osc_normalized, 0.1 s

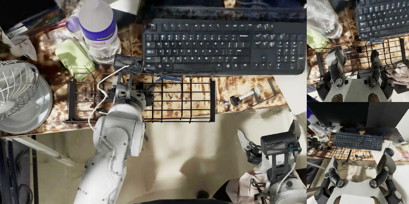R 354 -249 203, 95 13 -28, 14 -99 1, 120. L 489 50 82, 66 -14 -74, -19 -98 1, 79. Camera 188 15 1287, 20 -1 -98, -4 -100 0

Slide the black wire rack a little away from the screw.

[0.000, 0.000, 0.000, 0.000, 0.000, 0.000, -1.00, 0.008, -0.016, -0.008, 0.001, 0.005, -0.002, -0.30]
